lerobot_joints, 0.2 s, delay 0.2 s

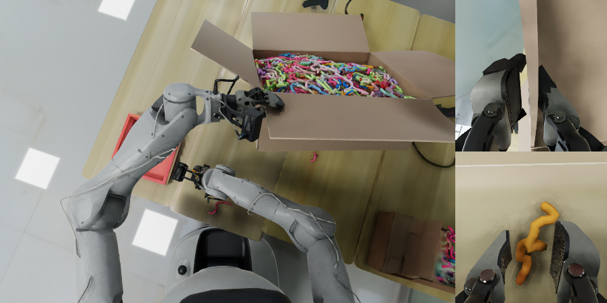R joints -35 -83 8 -70 -44 -5 52, 387 122 15, 16 43 -89, 94 -33 1, 34. L joints 8 -74 -28 -66 85 -40 28, 526 -127 471, 7 -99 -12, -63 5 -77, 6. Camera 295 6 1123, 17 -1 -99, 1 -100 1
{"right_j1.pos": -34.8, "right_j2.pos": -82.8, "right_j3.pos": 8.4, "right_j4.pos": -69.9, "right_j5.pos": -44.2, "right_j6.pos": -5.0, "right_j7.pos": 52.2, "right_grip.pos": 28, "left_j1.pos": 8.4, "left_j2.pos": -73.7, "left_j3.pos": -28.3, "left_j4.pos": -65.5, "left_j5.pos": 84.6, "left_j6.pos": -39.7, "left_j7.pos": 27.9, "left_grip.pos": 5}

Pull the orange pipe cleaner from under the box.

{"right_j1.pos": -32.5, "right_j2.pos": -78.4, "right_j3.pos": 11.0, "right_j4.pos": -84.0, "right_j5.pos": -41.6, "right_j6.pos": -0.1, "right_j7.pos": 61.6, "right_grip.pos": 40, "left_j1.pos": 8.4, "left_j2.pos": -73.7, "left_j3.pos": -28.3, "left_j4.pos": -65.5, "left_j5.pos": 84.6, "left_j6.pos": -39.7, "left_j7.pos": 27.9, "left_grip.pos": 0}
